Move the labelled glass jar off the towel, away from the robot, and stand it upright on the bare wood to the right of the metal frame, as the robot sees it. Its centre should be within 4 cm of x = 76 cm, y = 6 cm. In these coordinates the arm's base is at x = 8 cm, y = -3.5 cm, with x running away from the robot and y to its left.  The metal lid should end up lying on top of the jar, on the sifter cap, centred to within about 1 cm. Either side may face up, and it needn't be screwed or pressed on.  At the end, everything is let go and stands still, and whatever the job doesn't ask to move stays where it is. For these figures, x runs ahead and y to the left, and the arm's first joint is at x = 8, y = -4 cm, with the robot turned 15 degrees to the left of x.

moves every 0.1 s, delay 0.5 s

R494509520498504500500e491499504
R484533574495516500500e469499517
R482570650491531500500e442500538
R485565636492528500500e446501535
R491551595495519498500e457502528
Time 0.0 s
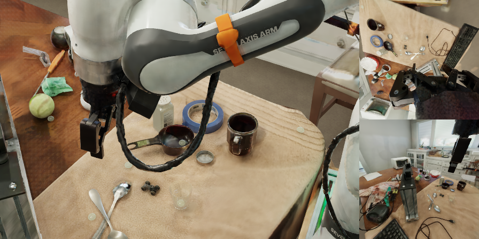C544 R466691430495599509469507405089e588610423

R510569621495525498500e451508542
R539589659496535499500e450515559
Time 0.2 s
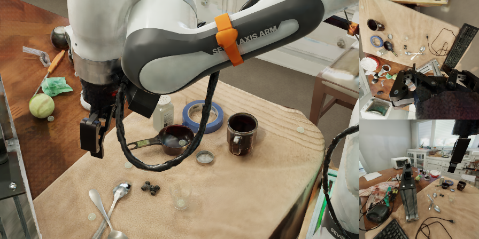C544 R465692433495599509468507406089e587610423

R539574642498531499500e460514551
R532554599499521499500e471511538
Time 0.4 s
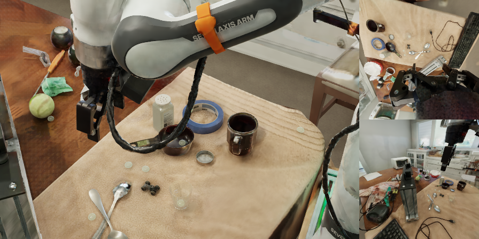C544 R463699452495600506454503411089e583610427

R544557589500520498500e475515541
R540546572501517499500e482514535
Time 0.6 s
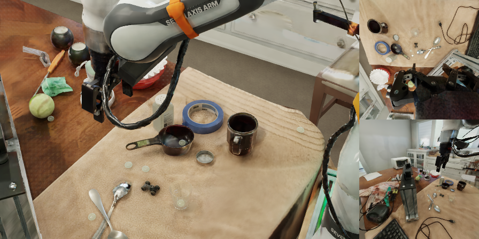C544 R464710471498600502443500418089e575610433

R532533557501514499500e488511527
R519520536501508499500
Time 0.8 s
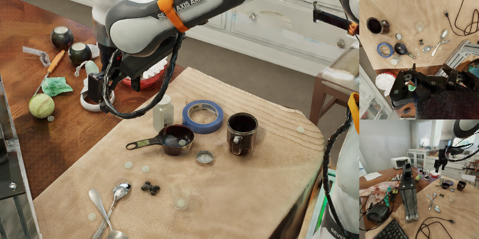C544 R468721491498600500431499428089e569612439

R503506515
R494497505
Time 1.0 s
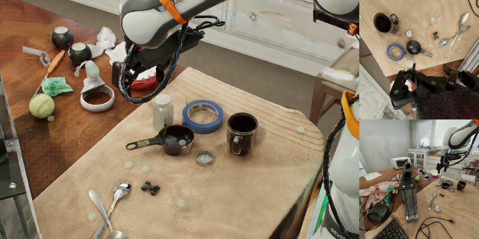C544 R477732510499600499422499438089e564614446

R494495504
R495495504
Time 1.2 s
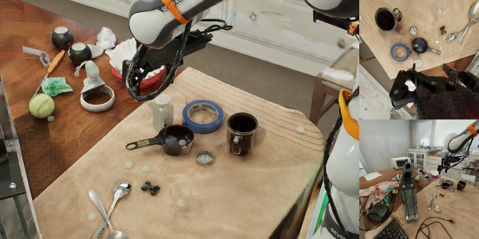C544 R483739519500600499417499445089e562615450

R497497504
R499499503
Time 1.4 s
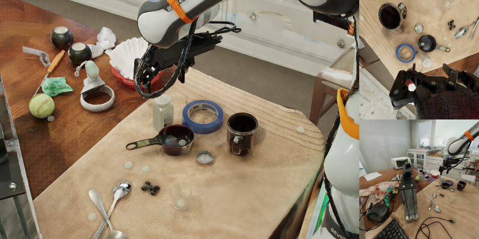C544 R488743525500600499414500449089e561617453

hold
hold
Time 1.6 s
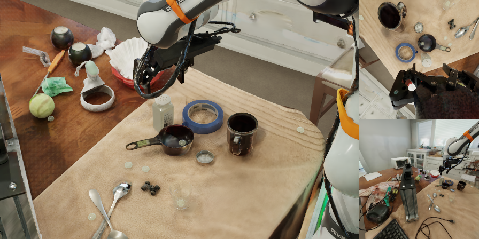C544 R487743525500600499414500449089e561617454

hold
hold
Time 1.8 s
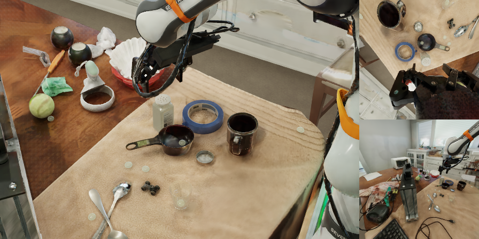C544 R486742525500600499414499449089e561617454

hold
hold
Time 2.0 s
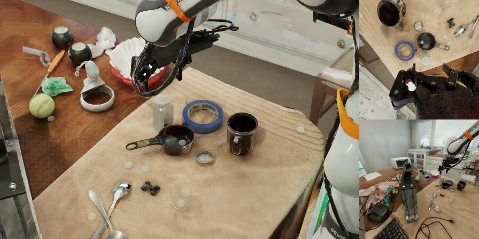C544 R486742526500600500414500448089e561617454

hold
hold
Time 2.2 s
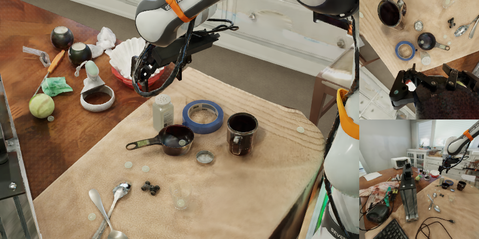C544 R486742526500600500414500448089e561617454

hold
R500509500500497500475
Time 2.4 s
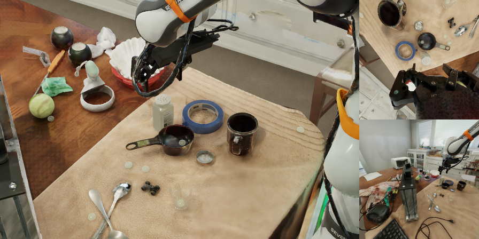C544 R486742526500600500414500448089e560617454

R501519500500493500475
R501531501500491500478
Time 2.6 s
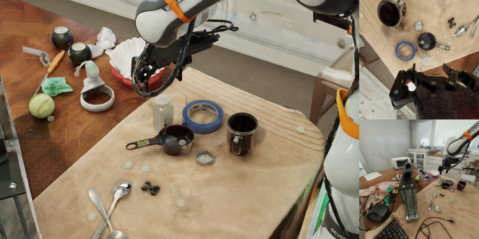C544 R486742526500600500414500449089e560617454

R501537501500489501488
R501532501500491501500
R502529501500493501500
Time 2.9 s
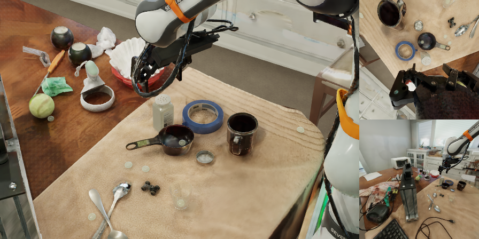C544 R486742526500600500414500449087e560617454

R503524501500495501500
R503520501500496501500
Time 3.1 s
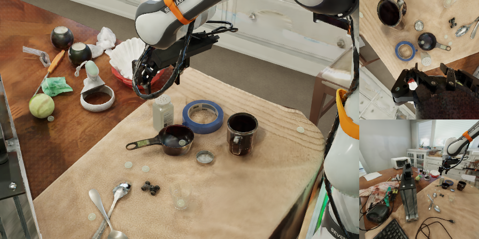C544 R486744526501600500415501447071e559618455

R503517501500497501500
R503513501500497502500
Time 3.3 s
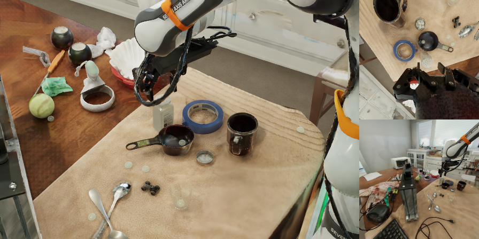C544 R486749526501600500417501444064e557619457

R503511501500497502500
R503509501500497502500
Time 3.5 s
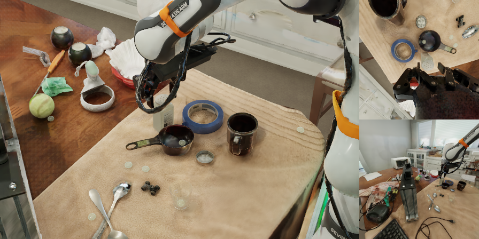C544 R485754526501600500418501443064e555621459

R503509501500497502500
R503510501500497502500
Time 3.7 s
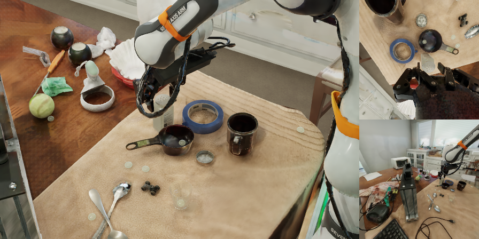C544 R486757526502600500418501442064e554622460

R503509501500497502500
R503509501500497502500
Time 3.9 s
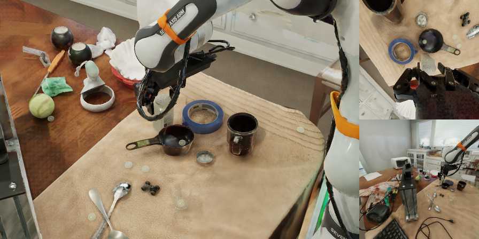C544 R485759526502600500418501442064e553622461

R503506500
R503503500
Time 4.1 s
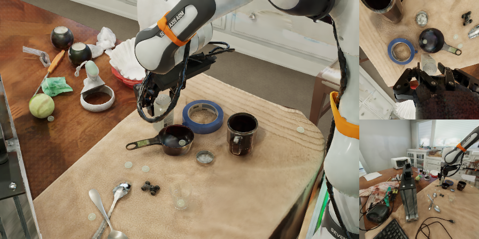C544 R486760526502600500419501442064e552623461

R503501500
R503500500
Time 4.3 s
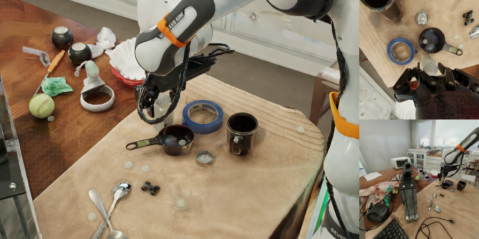C544 R486761526502600500419501442064e552623462

R503500500
R504500500
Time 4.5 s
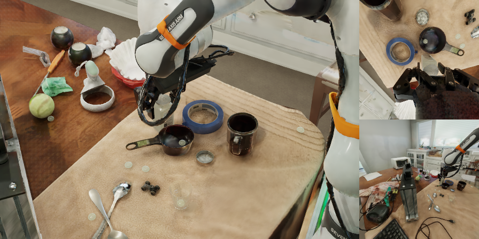C544 R486763526502600500419501442064e551624462

R503500498
R502500497
